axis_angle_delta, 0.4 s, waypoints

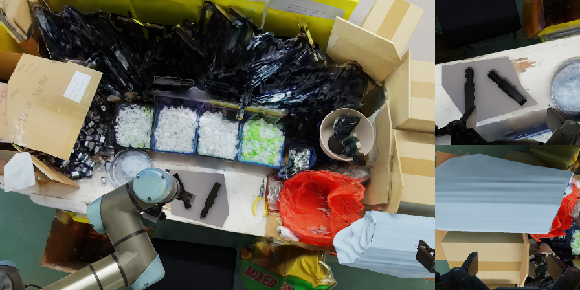R 368 -531 410, 46 1 -89, -1 100 1, 87. L 448 118 184, 11 -1 -99, 27 96 2, 88. Camera 309 -32 1293, 25 3 -97, 12 -99 0

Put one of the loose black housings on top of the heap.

left position: 2.0 -11.4 -6.5; rotation: 0.12 0.83 -0.55 7.8
